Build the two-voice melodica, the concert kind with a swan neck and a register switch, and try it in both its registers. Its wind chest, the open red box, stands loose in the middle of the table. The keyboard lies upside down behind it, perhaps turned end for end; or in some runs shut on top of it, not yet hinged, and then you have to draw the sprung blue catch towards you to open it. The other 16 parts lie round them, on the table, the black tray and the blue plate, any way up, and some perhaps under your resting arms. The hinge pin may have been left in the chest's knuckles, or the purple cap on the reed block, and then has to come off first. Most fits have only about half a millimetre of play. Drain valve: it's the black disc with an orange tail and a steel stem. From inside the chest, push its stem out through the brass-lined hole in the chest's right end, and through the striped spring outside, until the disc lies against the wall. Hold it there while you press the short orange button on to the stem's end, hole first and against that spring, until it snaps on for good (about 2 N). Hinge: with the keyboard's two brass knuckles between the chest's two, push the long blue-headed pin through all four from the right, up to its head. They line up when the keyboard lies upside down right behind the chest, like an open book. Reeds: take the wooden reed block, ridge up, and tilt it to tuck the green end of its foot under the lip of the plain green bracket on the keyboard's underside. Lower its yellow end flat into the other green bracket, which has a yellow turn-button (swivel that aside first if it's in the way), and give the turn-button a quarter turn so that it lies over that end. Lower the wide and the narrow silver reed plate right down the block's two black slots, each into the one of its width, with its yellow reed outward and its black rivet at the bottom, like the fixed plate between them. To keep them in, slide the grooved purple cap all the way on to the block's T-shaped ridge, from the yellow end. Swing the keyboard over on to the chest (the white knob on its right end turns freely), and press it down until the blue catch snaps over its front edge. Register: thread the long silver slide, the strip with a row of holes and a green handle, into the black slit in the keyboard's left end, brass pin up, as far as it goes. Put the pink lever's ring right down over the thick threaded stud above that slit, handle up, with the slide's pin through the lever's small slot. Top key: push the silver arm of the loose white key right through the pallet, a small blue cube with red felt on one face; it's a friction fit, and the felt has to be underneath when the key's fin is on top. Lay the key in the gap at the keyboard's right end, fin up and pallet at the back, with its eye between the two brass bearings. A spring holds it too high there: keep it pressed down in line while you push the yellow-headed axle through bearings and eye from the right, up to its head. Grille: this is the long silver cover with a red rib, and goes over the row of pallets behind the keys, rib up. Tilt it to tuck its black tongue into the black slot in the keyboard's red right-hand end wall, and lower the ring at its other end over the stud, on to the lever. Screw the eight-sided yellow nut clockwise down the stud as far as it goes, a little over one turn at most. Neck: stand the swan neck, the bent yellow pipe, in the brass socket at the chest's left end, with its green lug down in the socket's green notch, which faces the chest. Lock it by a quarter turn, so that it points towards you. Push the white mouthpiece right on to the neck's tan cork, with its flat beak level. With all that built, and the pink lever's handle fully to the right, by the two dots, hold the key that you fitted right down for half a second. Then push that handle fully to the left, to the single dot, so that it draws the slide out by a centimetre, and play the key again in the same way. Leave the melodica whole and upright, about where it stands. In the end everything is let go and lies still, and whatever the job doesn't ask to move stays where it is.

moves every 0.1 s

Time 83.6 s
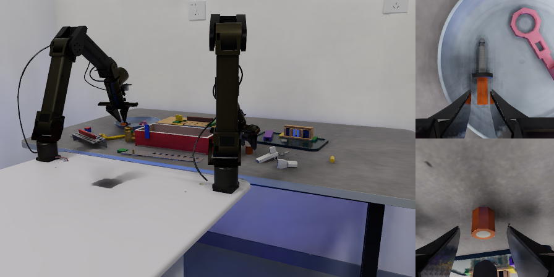C515 R533587547542586530443499582049 L408586644508594534597500477020

R502504502 L501506500
R503505502 L501507500
R503507502 L501509500
R502507502 L501509501
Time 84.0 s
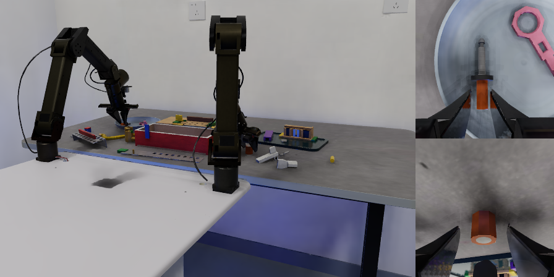C515 R534589548542586530443500582049 L408589644508594534597500477020

R500504502 L501506500
L501503499
hold
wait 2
L501501499
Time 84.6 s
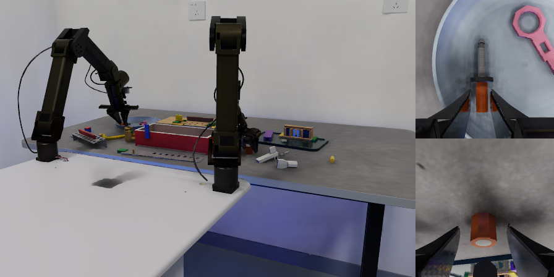C515 R534589548542585530443500582049 L408589644509594534597500476020

hold
hold
hold
R501500500500500500460 L500501499500500500481
R501500500500500500460 L500501499500500500481
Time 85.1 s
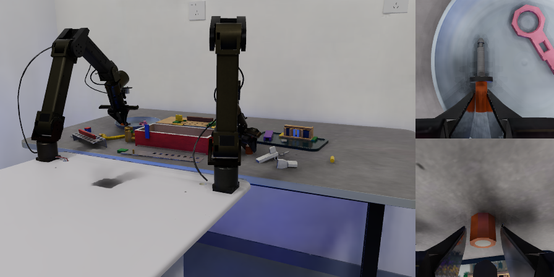C515 R534589548542586530442500582030 L408590644509594534597499476011

R500500500500500500464 L500500499500500500490
R500500500500500500477 L500500499500500500490
R500500500500500500477 L500501499500500500490
R500500500500500500477
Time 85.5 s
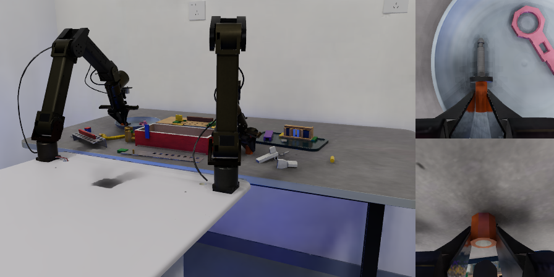C515 R535590548542586530442500582024 L408590645509593535597499476011

hold
L499500498
L499500498
L500501498
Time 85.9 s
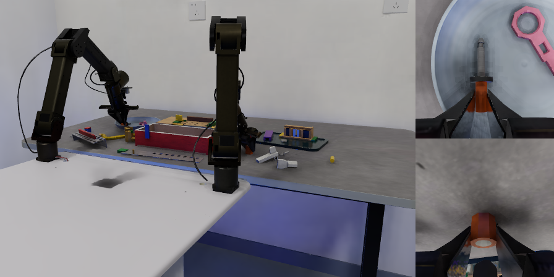C515 R535589548542586530442500582024 L408590645509593535597499476011

L499501498
L499500498
hold
L500501498
L500500498
hold
L499500498
L499500498
L500501498
R500490500 L500489498
R500480500 L500477498
R499476498499501503490 L503467496500501500490
R498479496497501506490 L506465495500503500490
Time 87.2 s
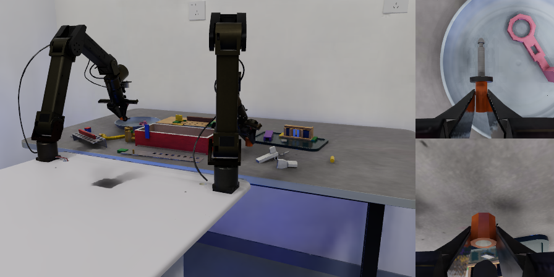C515 R534582549540586531442498582024 L408582644509594534597500476011

R496489495496502509490 L511468487499507500490
R495498495495503511490 L517471480499511500490
R495503494495504512490 L520471478500513499490
R494504495496504512490 L521474478500514499490
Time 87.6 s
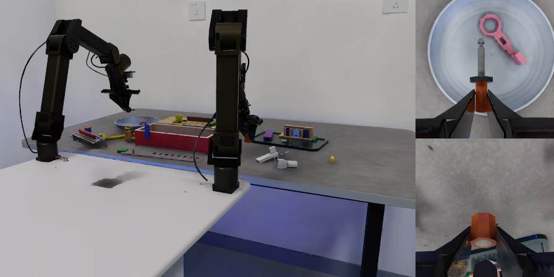C515 R533580548530592525446494584024 L414571637514594532593499463012

R494504496496504512490 L523477477500515499490
R494503497496504512490 L522480477500515500490
R494503497496505513490 L523483476500515499490
R494504496496505513490 L524485474500516499490
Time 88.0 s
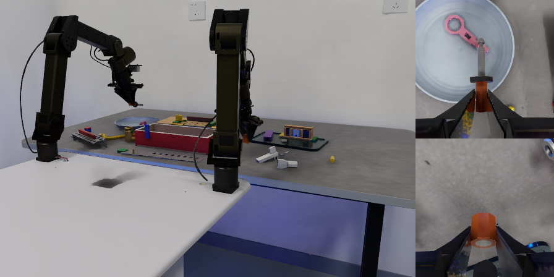C515 R532581548517596521451490587024 L423565628520594529584498446012

R494504496497505511490 L521489478500514499490
R494503496497505512490 L522493476500515499490
R494503497496506514490 L525496474500516499490
R494502497497505512490 L520496478501514499490
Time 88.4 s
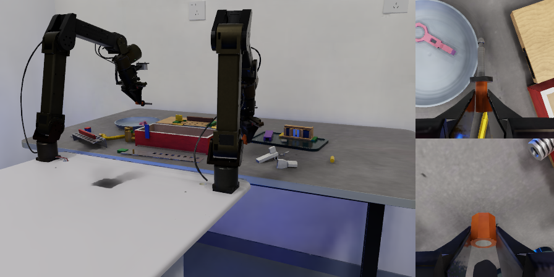C515 R531582548504598517458486590024 L432563619526594524572498431012

R493503496497505512490 L522497477501515498490
R493503496496506513490 L525497475501516498490
R494503497496506511490 L521497480501513498490
R493502496497506512490 L523496478501514497490
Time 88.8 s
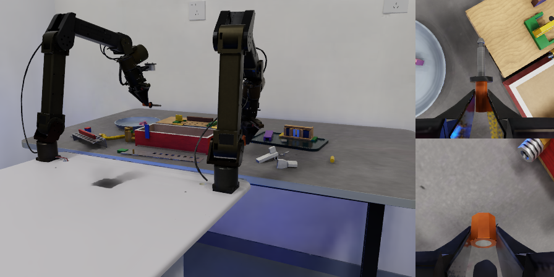C515 R530582548492599514466484593024 L440563610531593519558497418012

R492502496497506513490 L526496475501516497490
R493502497497506512490 L522497479501514498490
R493502497497506512490 L523497477501515497490
R493501497497507514490 L525497475501516497490
